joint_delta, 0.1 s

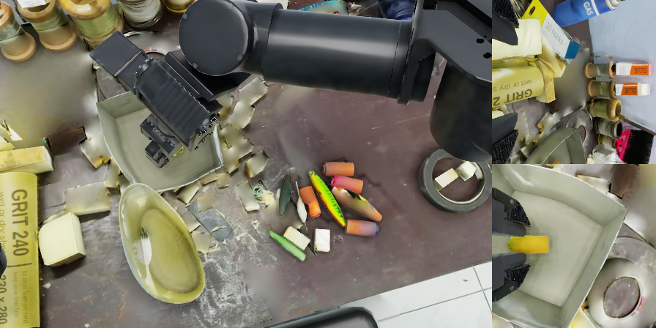R joints -82 -13 93 -73 -133 53 -53, 458 41 34, 17 13 -98, 53 -85 -2, 20. L joints 19 9 28 -154 -13 72 -55, 374 331 144, 79 -22 -57, -26 -96 0, 82. Camera 167 -3 767, 30 -8 -95, -26 -97 0

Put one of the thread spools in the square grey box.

R506504504506510497508489
